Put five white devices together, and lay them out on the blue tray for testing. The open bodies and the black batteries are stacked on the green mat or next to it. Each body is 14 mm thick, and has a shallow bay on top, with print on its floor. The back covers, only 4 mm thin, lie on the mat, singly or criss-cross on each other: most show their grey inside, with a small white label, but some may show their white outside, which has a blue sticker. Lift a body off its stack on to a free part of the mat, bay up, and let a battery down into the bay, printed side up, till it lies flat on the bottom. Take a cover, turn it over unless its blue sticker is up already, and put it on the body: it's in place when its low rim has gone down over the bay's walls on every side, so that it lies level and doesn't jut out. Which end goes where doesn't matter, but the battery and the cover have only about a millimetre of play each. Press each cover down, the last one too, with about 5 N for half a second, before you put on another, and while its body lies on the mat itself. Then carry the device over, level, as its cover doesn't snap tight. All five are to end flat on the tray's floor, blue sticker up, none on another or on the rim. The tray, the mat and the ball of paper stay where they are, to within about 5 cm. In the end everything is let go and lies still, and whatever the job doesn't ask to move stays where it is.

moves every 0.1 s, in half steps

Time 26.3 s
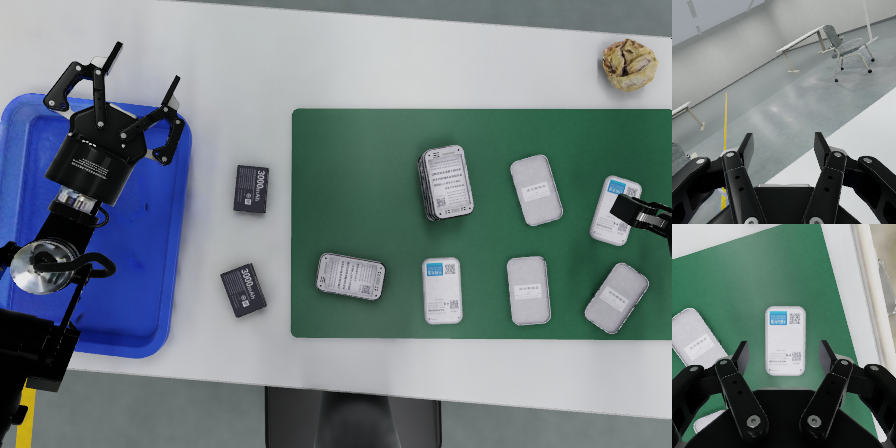C589 R606658258509593535405498531075e613561191 L446631301542516589424453544065e419585195

L524536411486560539500
L526536411486560539500
L524538409486560539500
L524538409486560539500
L522538409486560539500
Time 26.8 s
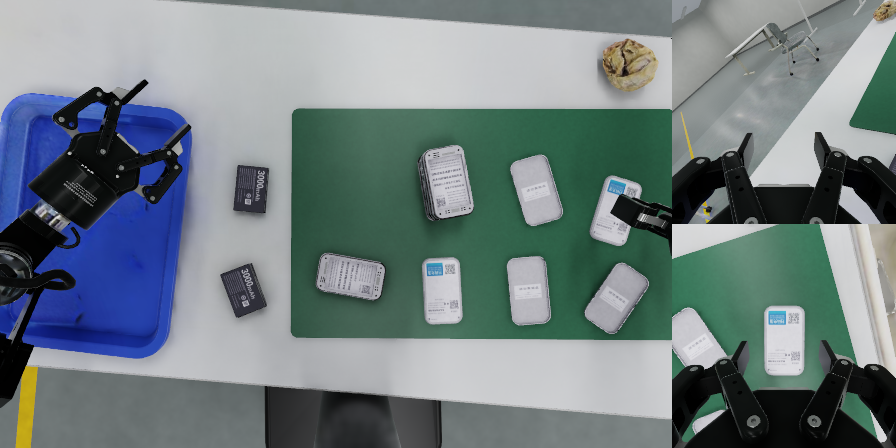C589 R606658258509593535405498531075e613561191 L449636289561531573449445566065e411580194

L522536411486560539500
L520534413486560537500
L520534413486558537500
L518534411486558539500
L518534411486558539500
